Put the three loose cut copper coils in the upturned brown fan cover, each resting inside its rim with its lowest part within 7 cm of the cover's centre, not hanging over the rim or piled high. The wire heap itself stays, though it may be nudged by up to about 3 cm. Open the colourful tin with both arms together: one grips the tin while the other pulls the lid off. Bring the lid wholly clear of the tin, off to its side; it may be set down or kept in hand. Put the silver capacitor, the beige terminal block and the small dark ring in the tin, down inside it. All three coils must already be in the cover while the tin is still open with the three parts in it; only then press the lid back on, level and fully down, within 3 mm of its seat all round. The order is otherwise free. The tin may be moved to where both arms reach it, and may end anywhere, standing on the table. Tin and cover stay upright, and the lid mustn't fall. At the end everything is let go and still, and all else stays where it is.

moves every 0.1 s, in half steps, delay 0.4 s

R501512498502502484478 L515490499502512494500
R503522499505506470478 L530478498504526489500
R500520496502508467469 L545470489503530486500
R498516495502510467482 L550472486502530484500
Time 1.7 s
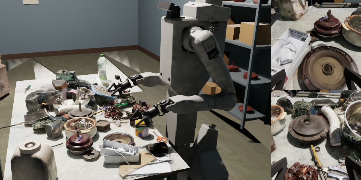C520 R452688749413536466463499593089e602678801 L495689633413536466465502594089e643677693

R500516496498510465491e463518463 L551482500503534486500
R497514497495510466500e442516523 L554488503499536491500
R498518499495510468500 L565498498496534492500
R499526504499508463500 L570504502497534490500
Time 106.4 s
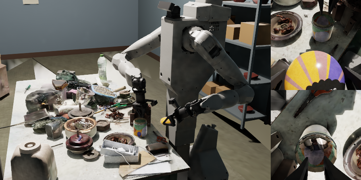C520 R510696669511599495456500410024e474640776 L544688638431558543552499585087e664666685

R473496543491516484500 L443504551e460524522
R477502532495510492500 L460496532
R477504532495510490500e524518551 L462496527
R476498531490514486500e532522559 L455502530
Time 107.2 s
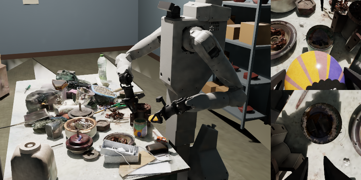C520 R497693681527594479439499421024e479646801 L527691654431558543552499585087e654672689

R468496541488516487500 L449512545
R460504556488518485500 L446510538
R460502558484522481500 L449514524
R471506545488516487500 L467514515
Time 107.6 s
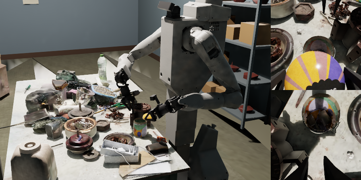C520 R492692687532589469432499427023e484649812 L518692661431558543553500585087e649675690

R491514529500506496500 L475510514
R507506505 L477510511
R507494492 L484522509e494504493
R503496492 L493530506e502500494
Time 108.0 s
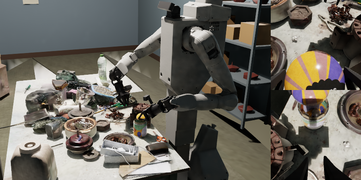C520 R483690696536581454422499437023e491649824 L508695669431558544553499585087e643677692

R501498496 L501534496498500499490
R501498496 L504536495
R501498496 L507536494498500495490
R501498496 L510538495498500493490
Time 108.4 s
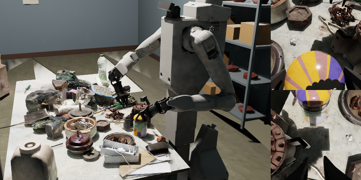C520 R483692699537581454421501438023e493649828 L505698671431557543553499585087e641678693

R501498496 L511536493496500494490
R501498496 L513544494496498492490
L514542492497498490490
L513538494497498490490
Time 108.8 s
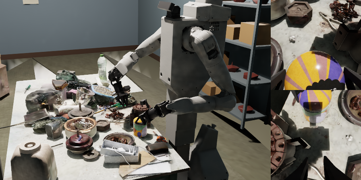C520 R483692698537581454421501438023e492649828 L505703671430557543553500585087e641678692

L513532494499498491490
L510524495498498493490
L508520496500498494490
L507516498
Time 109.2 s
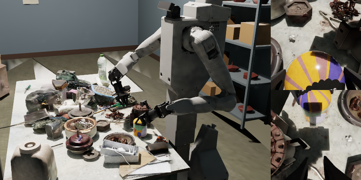C520 R483691698537581454421501438023e492649827 L505704670430557543554501584087e641678691

L504510500501498496490
L503506499
L502500501501498498490
hold
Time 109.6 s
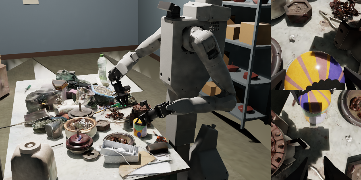C520 R483691698537581454422501438023e492649827 L505704670430557543553501584087e641678691

hold
L502504501
L502504501
hold
